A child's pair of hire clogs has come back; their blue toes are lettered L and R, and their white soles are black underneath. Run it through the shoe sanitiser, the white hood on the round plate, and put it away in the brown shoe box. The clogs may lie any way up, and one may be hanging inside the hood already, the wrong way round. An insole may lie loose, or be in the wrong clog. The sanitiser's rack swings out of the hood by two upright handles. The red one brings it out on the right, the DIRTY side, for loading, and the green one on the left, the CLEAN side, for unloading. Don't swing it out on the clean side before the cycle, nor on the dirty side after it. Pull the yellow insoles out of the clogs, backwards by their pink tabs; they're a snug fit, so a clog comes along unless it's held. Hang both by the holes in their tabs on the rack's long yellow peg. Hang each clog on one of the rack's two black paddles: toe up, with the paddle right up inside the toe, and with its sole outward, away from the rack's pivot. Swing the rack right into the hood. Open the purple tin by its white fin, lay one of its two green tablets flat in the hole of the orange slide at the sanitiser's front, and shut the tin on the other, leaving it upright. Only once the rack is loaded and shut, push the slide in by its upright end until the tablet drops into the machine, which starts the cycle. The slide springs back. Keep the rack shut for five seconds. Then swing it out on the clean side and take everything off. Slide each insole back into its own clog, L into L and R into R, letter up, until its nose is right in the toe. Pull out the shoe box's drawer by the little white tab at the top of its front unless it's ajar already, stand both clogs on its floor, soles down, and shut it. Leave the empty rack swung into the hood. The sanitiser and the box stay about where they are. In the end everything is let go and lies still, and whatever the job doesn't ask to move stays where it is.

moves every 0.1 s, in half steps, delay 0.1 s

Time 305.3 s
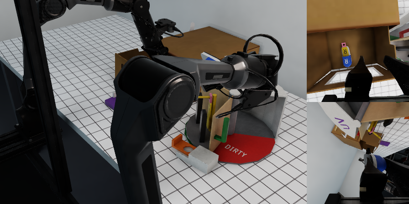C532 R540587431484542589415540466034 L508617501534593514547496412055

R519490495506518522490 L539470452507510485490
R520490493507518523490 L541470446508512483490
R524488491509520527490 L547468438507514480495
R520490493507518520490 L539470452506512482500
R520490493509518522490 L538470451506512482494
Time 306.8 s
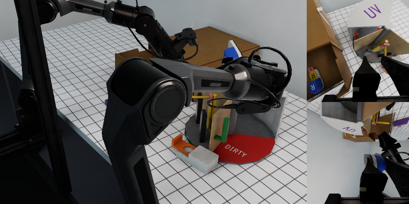C532 R549580427498527596400506496034 L528612463558581507514498401040

R516496492505512514490 L534492445505516481500
R512498494504508511490 L531494459503512482500
R511500496504506508490 L529496469501510486500
R510502497504506505490 L525498477500508487500
R508502496502504504490 L522496481501506488500
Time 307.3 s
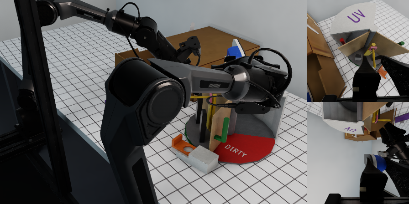C532 R550580427500525597400501500034 L533614453565576502504499400040

R508502496502504504490 L519494485501506488500
R507502498502504504490 L518496489500504490500
R507502498 L521496496500502493500
R507502498 L521498499500500493500
R507502498 L522496501500500493500
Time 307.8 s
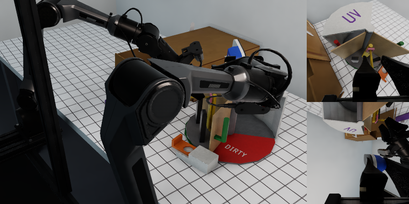C532 R551580427501525597400501500034 L535617450566575501502499400040

R507502498 L520486500499500492500
R507502498 L517480501499500492500
R507500498 L517476501500500490500
R504500498 L516476502500500490500
L514476501499500492500
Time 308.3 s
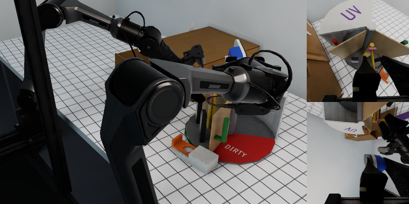C532 R551580426502524597400500502034 L536619450566575501502500400040

L514476501499500492500
L514476501499500492500
L514476501499500492500
L514478501499500492500
L513478500499500492500
L513478500499500492500
L512478501499500492500
L512478501500500493500
L512478501500500493500
L512478501499500492500
L513478500499500492500
L512478501499500492500
L512478501499500492500
L512478501499500492500
L513478502500500493500
L513478500500500493500
L512480501500500493500
L509484502499500494500
L509484502499500494500
L509484502499500494500
L508484499499500494500
L508484499499500494500
L510484500499500494500
L509484502500500493500
L509484502499500494500
L509484502
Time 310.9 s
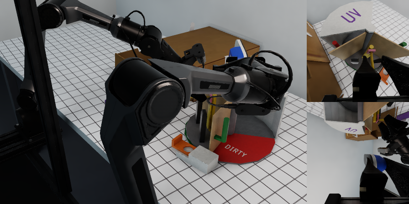C532 R552580426502524597400499502034 L537618450567574501501500400040

L507486500
L507486500
L507486500
L507486500
L507486500
L507486500
L508486499
L507488498
L504492498
L501494498
L501496498
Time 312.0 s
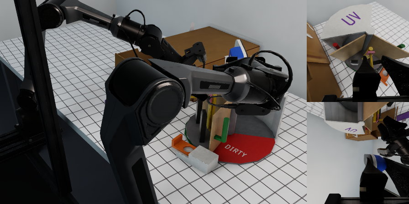C532 R552580426502524597400499502034 L537617450568573501501499400040

L506496499501502496500
L510498500
L514500501502502494500
L519506502502504494500
L522510501504502495500
L522510501
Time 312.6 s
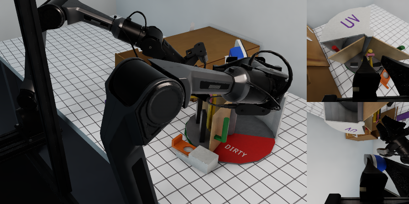C532 R552580426502524597400499502034 L540617449570571500499500400040

L520512503
L519512502
L514510501
L512508501
L509504502
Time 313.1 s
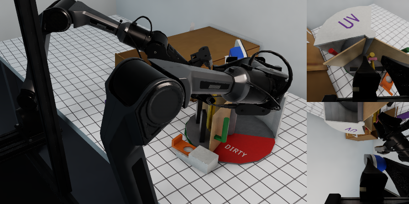C532 R552580426502524597400499502034 L543620449571571500499501400040

L506500502
L503500502
L503498502
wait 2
L503500502501500498461
L503500502501500498461
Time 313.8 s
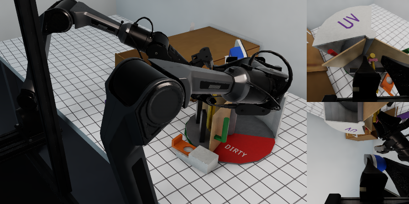C532 R552580426502524597400499502034 L544620449571571500499501400032

L502500501500500500477
L500502500500500500482
L500500500500500500482
L500500500500500500482
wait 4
L496500499
L490498500
L474500501
L459500501
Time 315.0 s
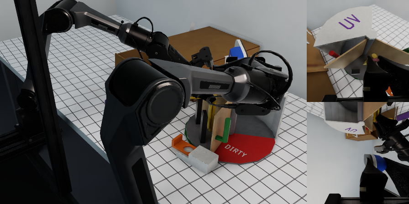C532 R552580426502524597400499502034 L543620450571570500499501400020

L449500501
L446500502
L445500503
L443500502
L442500504
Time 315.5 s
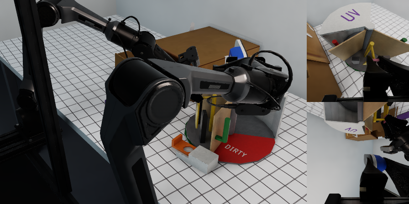C532 R552580426502524597400499502034 L534620450571570500499501400020

L440498502
L443484502497498500490
L446470502494496501490
L456448502484492505490
L459434501472486511490
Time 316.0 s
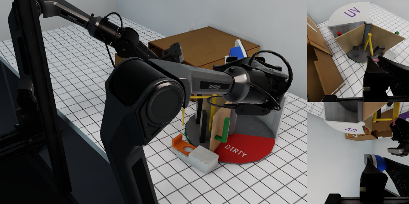C532 R552580426502524597400499502034 L523616451572570500501499400020

L467436497461488515490
L474436501455488516490
L484444498453492515490
L490450493452494514490
L499452492450496510490
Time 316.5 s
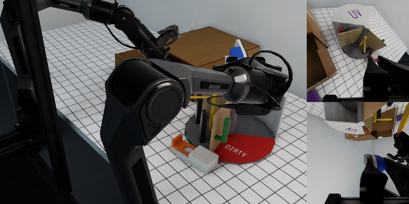C532 R552580426502524597400499502034 L519604450566574486511473404020

L506454492448498508490
L515458494448498506490
L519458495449500504490
L526458499449502501490
L530454503448502498490
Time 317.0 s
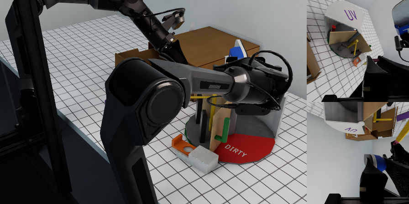C532 R552580426502524597400499502034 L522593449565567464515442420020

L534454508448502496490
L538452513449502494490
L540454520449502491490
L542454524448500488490
L541456531450500487490
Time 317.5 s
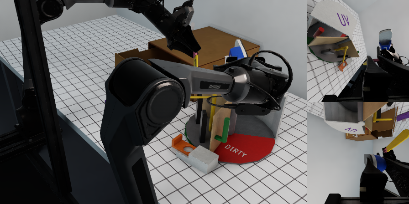C532 R552580426502524597400499502034 L531585453568548445514417445020

L540458533452500486490
L526468525466502489490
L520474520472502491490
L515476519474502491490
L514478521476502492490
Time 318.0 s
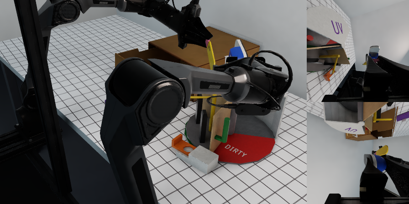C532 R552580426502524597400499502034 L540580460573528437510405469020

L513480520479502491490
L509484514483502492490
L506486512485502493490
L504486511485502493490
L503486512488502493490
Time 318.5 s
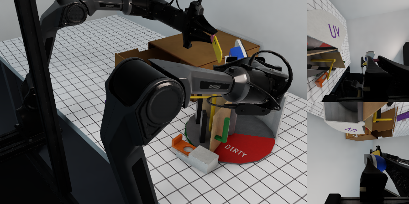C532 R552580426502524597400499502034 L543578464575518436507402481020

L505486514488502493490
L503486510489504494490
L498488506492504494490
L494488501494504495490
L493490500495504496490
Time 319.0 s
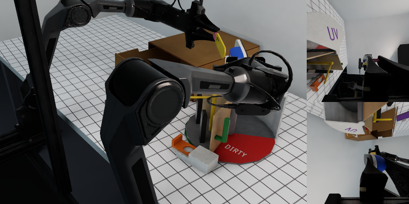C532 R552580426502524597400499502034 L545577466576513436506401487020

L493492500
L493492500
L493492500
L493492500
L493492500
L493492500
L496492499
L497496500
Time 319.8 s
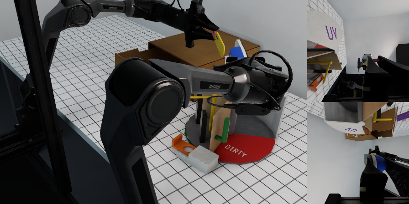C532 R552580426502524597400499502034 L545577466575511435505401488020

hold
hold
hold
L507498498
L512496497
L522494494
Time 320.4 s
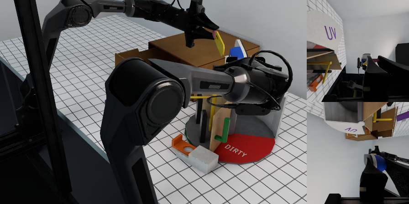C532 R552580426502524597400499502034 L545576466575510435504401489020

L530494490496500499490
L526498489
L524502488
L524502488498502503490
L520500490
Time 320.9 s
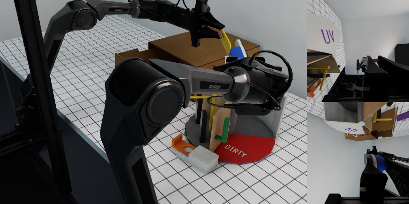C532 R552580426502524597400499502034 L549575466575508434502401490020

L518500489
L517504485
L514504485
L512506484
L512508484503500502490
